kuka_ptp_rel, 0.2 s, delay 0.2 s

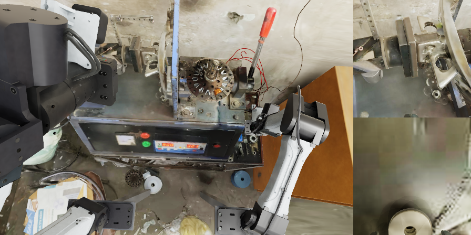R joints -19 166 76 12 -5 -19, 373 -347 -301, 23 1 -97, 0 -100 -1, 33. L joints -21 76 102 -70 -8 -8, 312 138 366, 72 -13 -68, -17 -99 1, 0. Camera 117 -1 710, 28 1 -96, 5 -100 0

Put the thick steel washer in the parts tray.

R: PTP_REL {A1 -1.30, A2 -7.41, A3 -9.52, A4 3.20, A5 -0.82, A6 -1.23}
R: GRIP(33.7)
